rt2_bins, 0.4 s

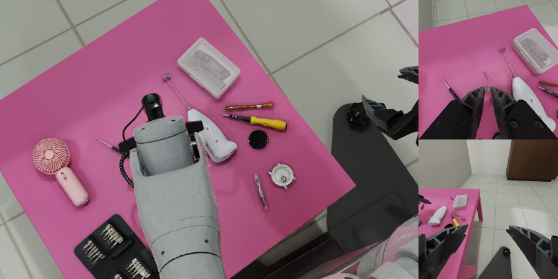R 253 -194 170, 80 14 -58, 15 -99 -3, 79. L 412 173 51, 43 -10 -90, -22 -98 0, 10. Camera 81 246 1133, 24 -13 -96, -48 -88 0

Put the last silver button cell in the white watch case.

0 128 128 128 128 128 128 0 94 96 131 129 128 112 236
